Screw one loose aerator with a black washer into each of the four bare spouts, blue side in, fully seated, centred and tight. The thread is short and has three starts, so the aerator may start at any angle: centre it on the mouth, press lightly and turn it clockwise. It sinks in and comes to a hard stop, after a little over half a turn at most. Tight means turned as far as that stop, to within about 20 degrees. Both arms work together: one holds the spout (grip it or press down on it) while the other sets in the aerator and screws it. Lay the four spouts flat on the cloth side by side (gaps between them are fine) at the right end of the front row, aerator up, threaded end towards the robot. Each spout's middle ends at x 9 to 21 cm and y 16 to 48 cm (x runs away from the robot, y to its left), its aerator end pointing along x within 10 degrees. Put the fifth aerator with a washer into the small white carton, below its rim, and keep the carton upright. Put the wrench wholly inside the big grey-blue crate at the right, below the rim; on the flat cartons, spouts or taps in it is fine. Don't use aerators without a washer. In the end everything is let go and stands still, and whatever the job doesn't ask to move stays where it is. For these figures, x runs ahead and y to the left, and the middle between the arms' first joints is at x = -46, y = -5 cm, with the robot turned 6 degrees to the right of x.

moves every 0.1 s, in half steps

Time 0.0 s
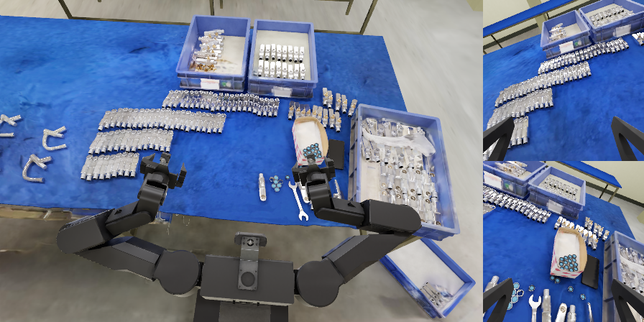C559 R568716380506536593595469506099e634706317 L438699371507536593594530481099e369710304

R502514498492500501500
R500528494484500501500
R505556486466502503492
R506584479450502506492e503486492
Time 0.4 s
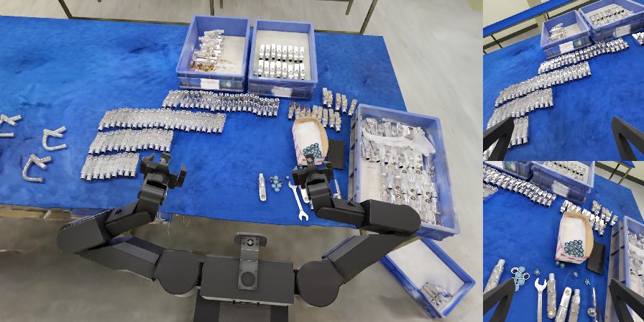C559 R568725377505554584596473511093e634706317 L438699371507536593594530481099e369710304

R511594481446502506481e503488492
R517590481448504502486
R517588485448506504480
R515598485444506504488
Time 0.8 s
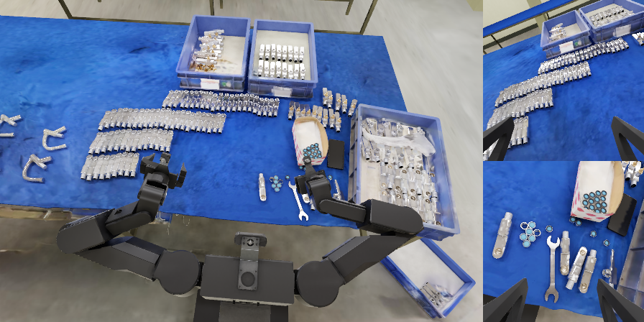C559 R570744372504582557596482520066e635706316 L438699371507536593594530481099e369710304

R515610485442506505480e497510510
R515606487444506506487e493504513
R519606486446506502480
R515604489446508504487
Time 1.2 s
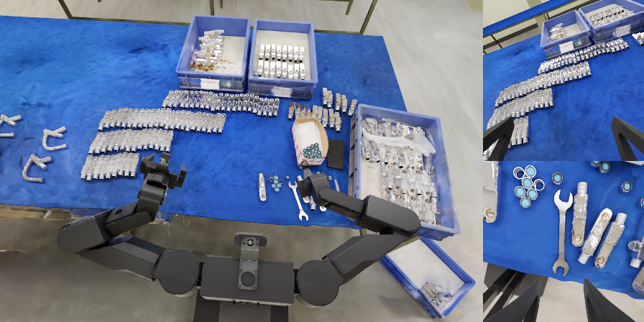C559 R572764368501598520597495522039e634709318 L438699371507536593594530481099e369710304

R513622485454506504489
R511626485468504501500e484528527
R507596485482502499500e488510521
R507562493492500495500
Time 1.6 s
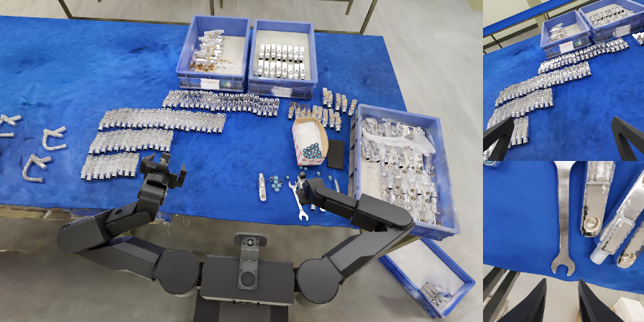C559 R575785364500600500598500520032e632714321 L438699371507536593594530481099e369710304

R496528504
R494522502
R496518498
R498512498e494496506
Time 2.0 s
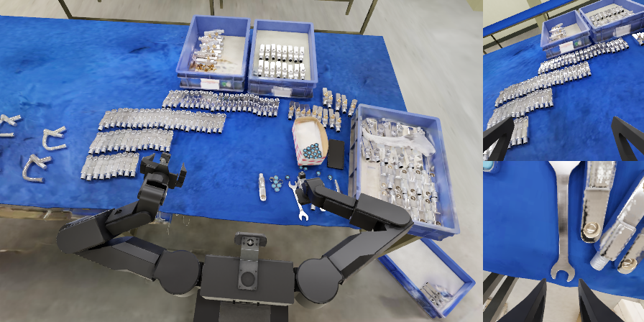C559 R574786365500600500598500519032e632715322 L438699371507536593594530481099e369710304

R496508500e494494506
R498506498
R494498506
R494498506
R494500506
R496500506
R496500506
R496500506
R496500504
R496500504
R496500504
R496500504
R496524504
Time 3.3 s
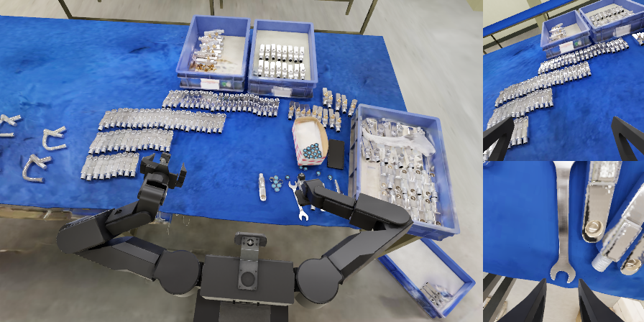C559 R574788365500600500598500520032e631715323 L438699371507536593594530481099e369710304

R498548502
R500560496
R503568488
R502556494
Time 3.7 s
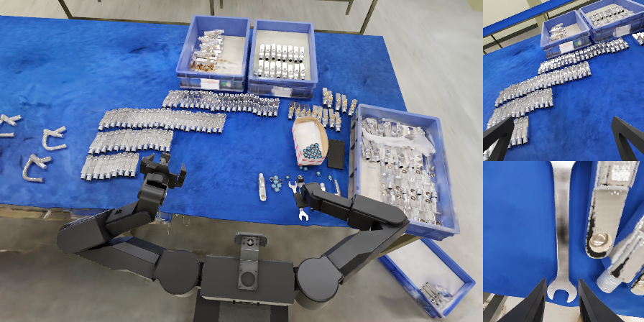C559 R574797365500600501598500520032e631719324 L438699371507536593594530481099e369710304

R500548496
R500538496
R500532494
R500524498
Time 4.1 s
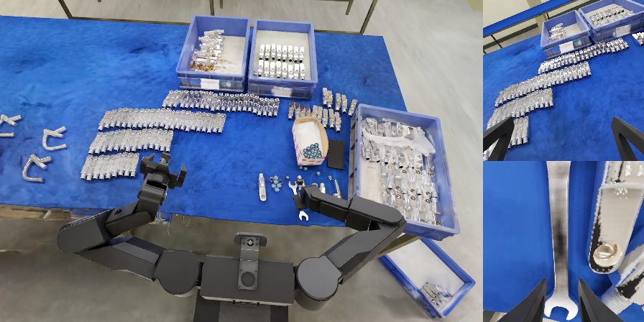C559 R575803365500600501598500519032e630722325 L438699371507536593594530481099e369710304

R498520496
R498518496
R498516496
R500512496500498500492
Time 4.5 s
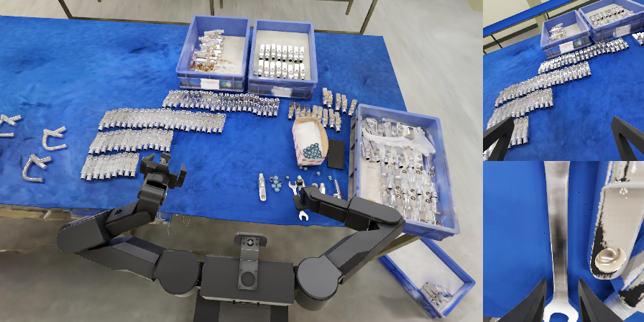C559 R575804365500600501598500519030e630723325 L438699371507536593594530481099e369710304

R498510496500498500492
R500510494498498500485
R500510494498498500486
R500508494498500498491
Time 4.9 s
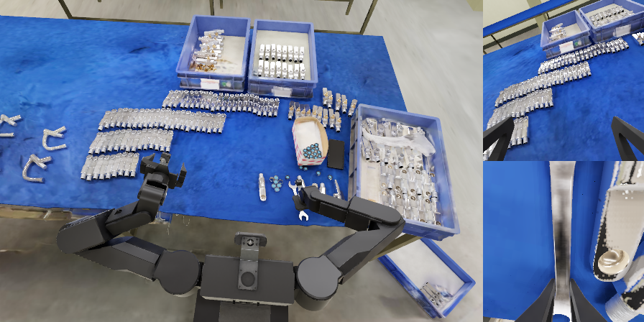C559 R574804365499600501598501520015e630723325 L438699371507536593594530481099e369710304

R502508496498500498495
R500508496500500500495
R500508496500500500495
R500508494498500498504
R500508494
R500496496
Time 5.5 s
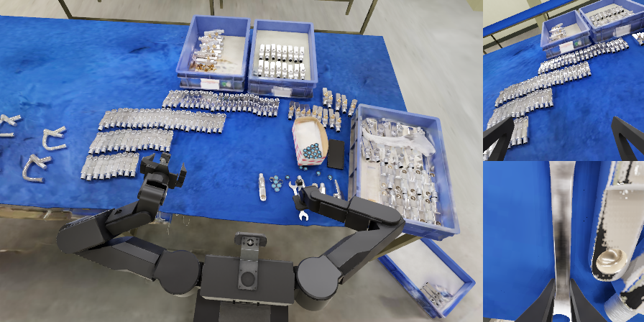C559 R575804365499600501598500520015e630723325 L438699371507536593594530481099e369710304

R498482496
R500448496
R500416500
R515392507506498502500
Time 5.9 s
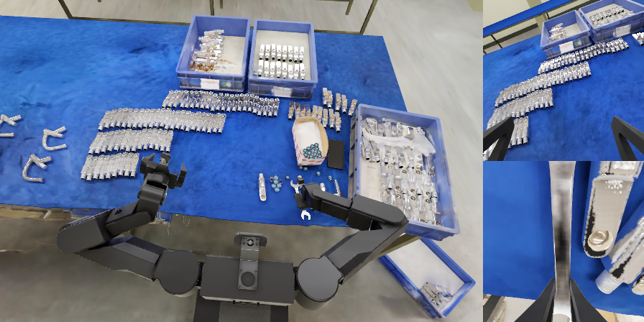C559 R576795364501600498598499520015e631718323 L438699371507536593594530481099e369710304

R531390510506500502500
R569406509504504498500
R593416513506504496500
R616424517506508494500e532442419
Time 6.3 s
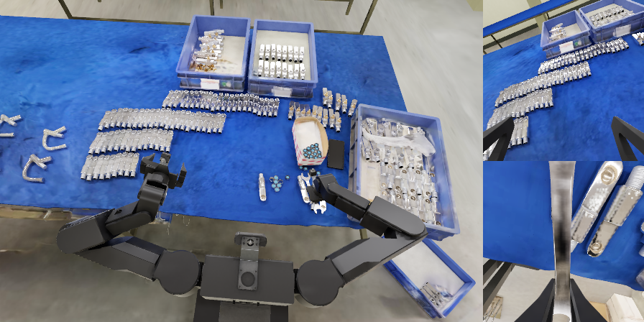C559 R588777365502600499598498521015e637708311 L438699371507536593594530481099e369710304

R626430522505512492500e524446426
R630438520503512492500
R630448520504512494500
R638456519503514492500
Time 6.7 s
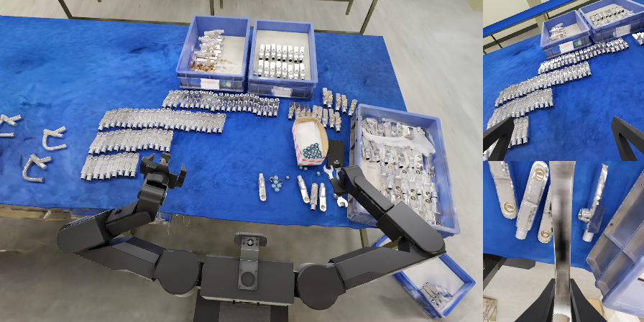C559 R612765368507600500598494518015e641701299 L438699371507536593594530481099e369710304

R640458521505514492500e507478461
R642466521503514492500e502478472
R646470518503514492500
R646484518504516494500
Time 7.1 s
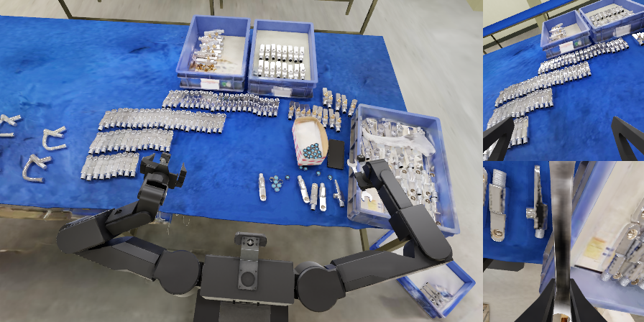C559 R637760372511599501598489514015e642699294 L438699371507536593594530481099e369710304

R652490514503516492500
R651500512501516490500
R649512512501516492500
R644522517499514490500
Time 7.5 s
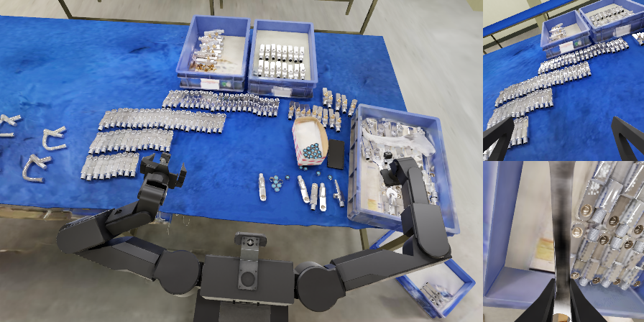C559 R664759375516599504598484508015e641699297 L438699371507536593594530481099e369710304

R641532513497514490500
R607538505497514492500
R576542498500514494500
R536534495498506496500
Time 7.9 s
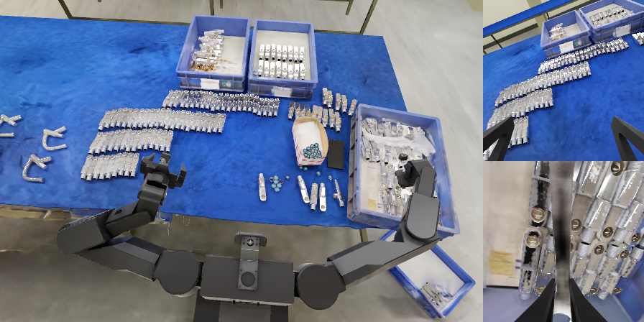C559 R682767376520598502598480502015e638701308 L438699371507536593594530481099e369710304

R510526499
R496512504
R496504504
R496504504
R496504504
R496504504
R496502504
R496502504
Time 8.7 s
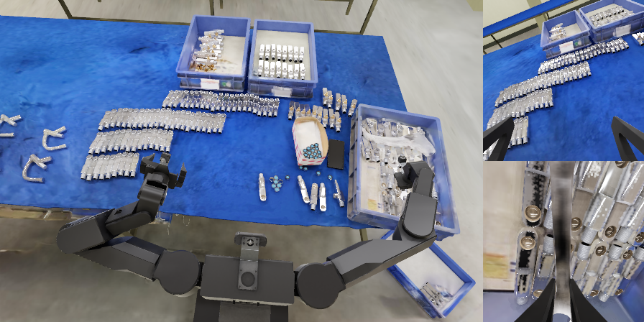C559 R683769375520598500598480502015e637703309 L438699371507536593594530481099e369710304

R498502504
hold
hold
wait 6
R500520500
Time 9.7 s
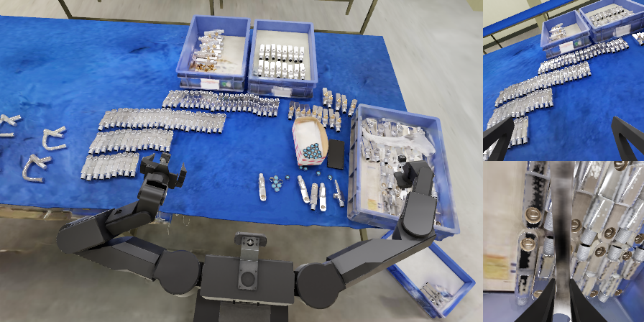C559 R683769376521598502598479502015e637703310 L438699371507536593594530481099e369710304

R500540500
R498554494
R500556494
R500546496
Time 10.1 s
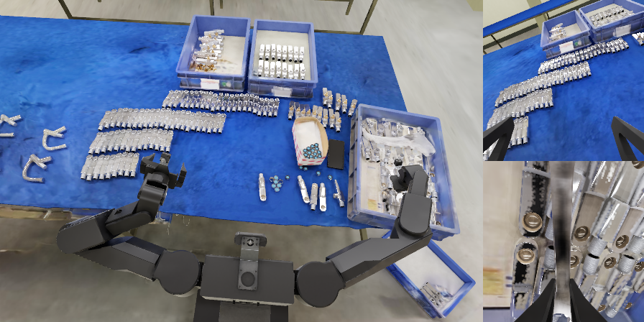C559 R683778376521598502598479503015e637706312 L438699371507536593594530481099e369710304

R500542498
R500530498
R502520496e502516498
R502508498e504510494
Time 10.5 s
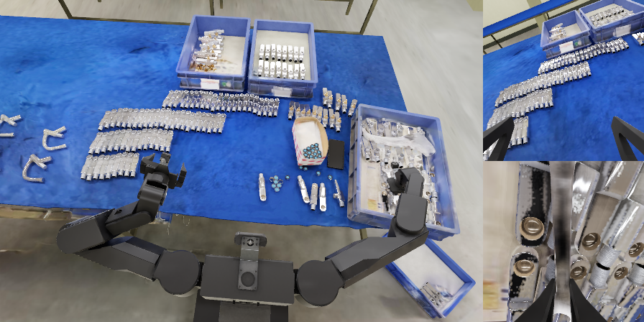C559 R682784377521598501598479503015e636709314 L438699371507536593594530481099e369710304

hold
R504498496500502500516
R502498496500500500516
R502500496500500500511
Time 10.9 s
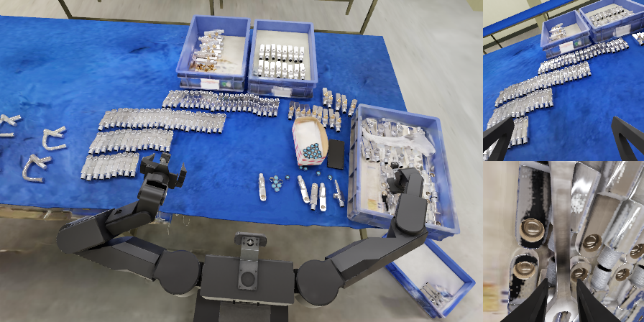C559 R683784377521598501598479503029e637710313 L438699371507536593594530481099e369710304

R502500496
hold
R502500496
R502488496
R502476496
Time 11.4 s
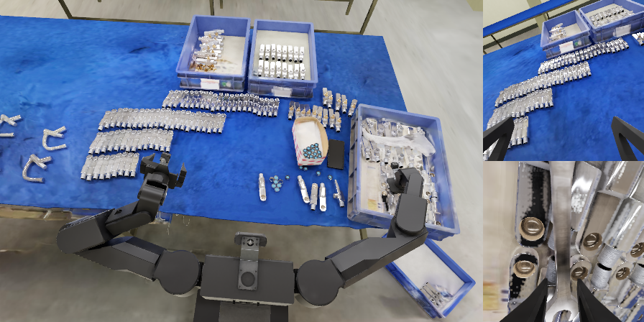C559 R683784376521598500598479503029e637709313 L438699371507536593594530481099e369710304

R500446498
R504414500
R492402505
R483408507
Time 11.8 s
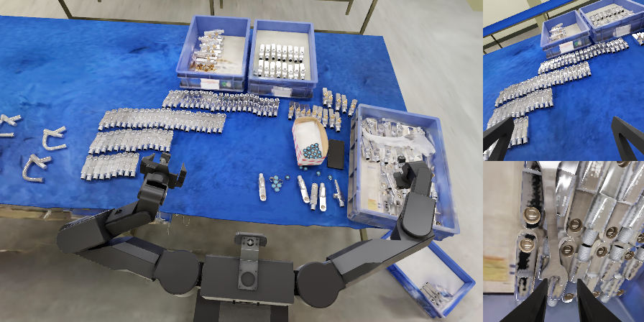C559 R683769376521598499598479501029e637704310 L438699371507536593594530481099e369710304

R439436517500482506500
R404458526499468510500
R376488530497460512500
R366500533499460512500
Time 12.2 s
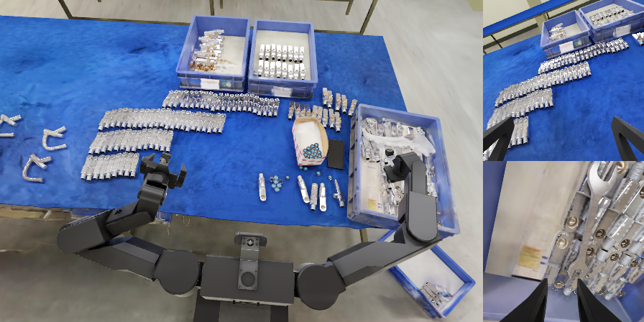C559 R665762381515599501597485519029e638700307 L438699371507536593594530481099e369710304

R366508531497462512500e491482509
R368510529497462512500e486480521
R372512528495462508505
R362518531495462512505
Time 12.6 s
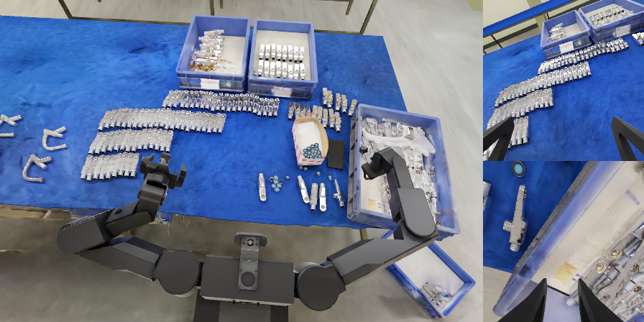C559 R642763387506600502591493541032e636698310 L438699371507536593594530481099e369710304

R366522531495462510500
R370526527495462510500
R369536523494462506500
R369538523496462502500
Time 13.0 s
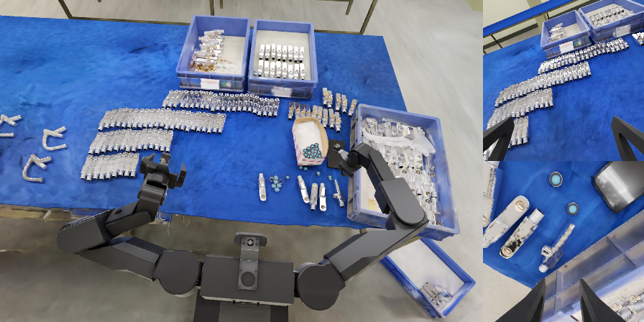C559 R618767394500600502579499561034e630697320 L438699371507536593594530481099e369710304

R370538525496460500500
R372540524496462500500
R375544522498462500500
R377546520498462500500
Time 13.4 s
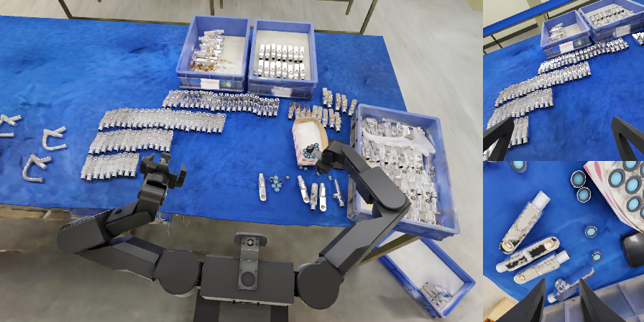C559 R594774400500600502562499579034e621699332 L438699371507536593594530481099e369710304

R377548518498464500500
R377550522498464500500
R383552521498466500500
R390554525498468498500
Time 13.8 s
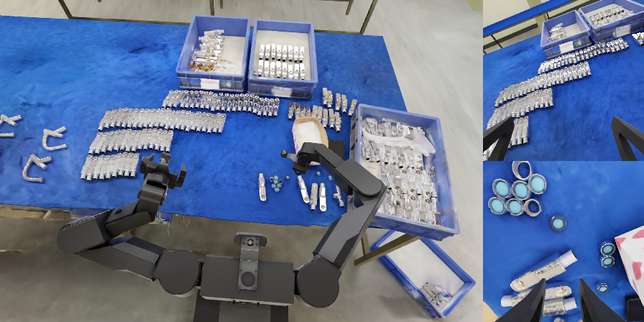C559 R569783404499600501539499592034e609704345 L438699371507536593594530481099e369710304

R427552518498478498500
R461550513500490500500
R496536504
R510526501
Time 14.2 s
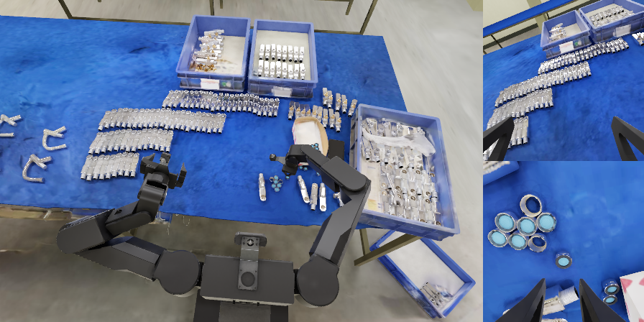C559 R561791407499600501532500595034e601708351 L438699371507536593594530481099e369710304

R506512500
R506508498
R504506498
R504506498
R504506498
R506506498
R506506498
R504506498
R502504498
R504504498
R502504498
R502502498
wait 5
R500522498
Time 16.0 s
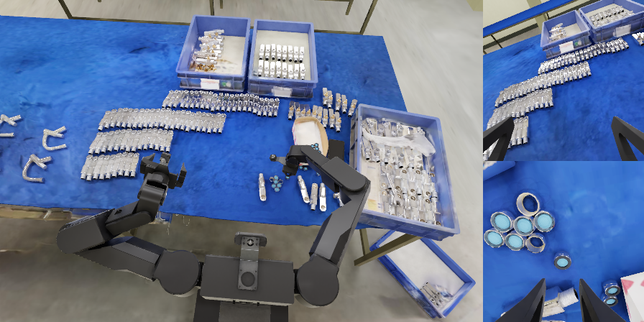C559 R562792407499600501532499595034e601709351 L438699371507536593594530481099e369710304

R502540498
R502548496
R502542500
R498526504
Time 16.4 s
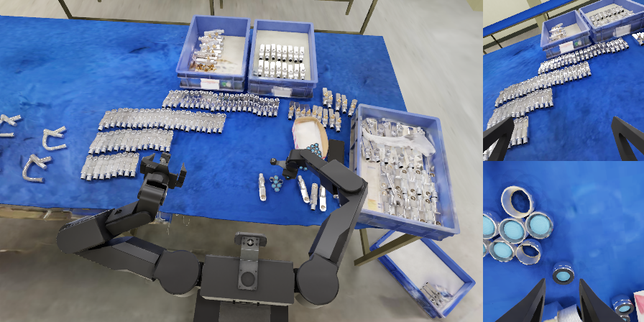C559 R562800406499600501532500595034e600714351 L438699371507536593594530481099e369710304

R498520504
R500514502
R500512502
R498510500
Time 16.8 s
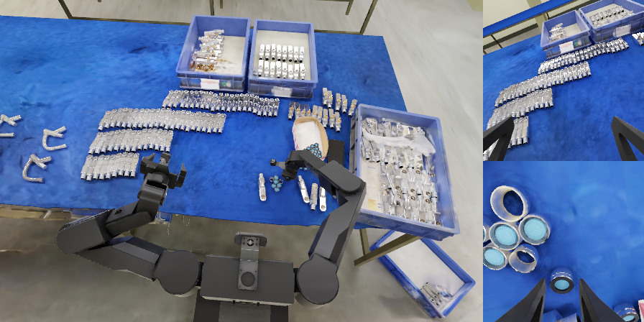C559 R562803406499600501532500595034e600715352 L438699371507536593594530481099e369710304

R498508502
R498506500
hold
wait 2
R498502500500500498494
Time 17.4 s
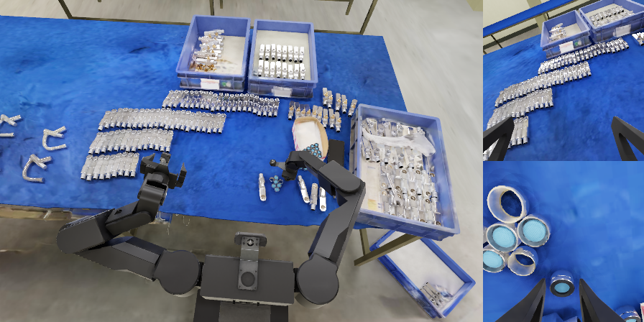C559 R562803406499600501532500595033e599716352 L438699371507536593594530481099e369710304

R498500502500500498494
R498500500500500500488
R500500502500500500488
R502500500500500500488
